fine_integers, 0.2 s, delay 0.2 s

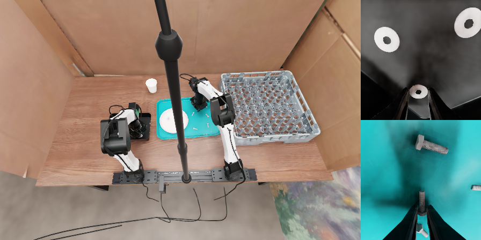R 428 -104 22, -5 -2 -100, -82 -57 5, 10. L 254 266 19, -2 -2 -100, 78 -62 -1, 20. Camera -187 10 989, 49 0 -87, -2 -100 -2
42774,-10395,2208,27505,-14418,-512,1014,25431,26609,1874,28203,13668,-448,2033

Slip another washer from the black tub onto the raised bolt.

43749,-9965,4723,30518,-6767,-258,0,27003,25530,8676,27875,13618,-210,944
